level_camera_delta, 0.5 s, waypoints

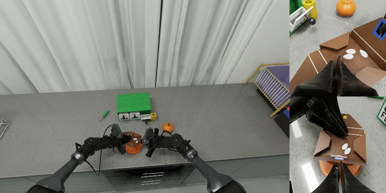R -14 744 335, -77 58 26, 32 0 95, 0. L -87 763 366, 76 49 43, 48 2 -88, 0. Camera 854, 0 75 66, 100 0 0

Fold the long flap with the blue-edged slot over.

R476488511501500503500 L494526494495501506500
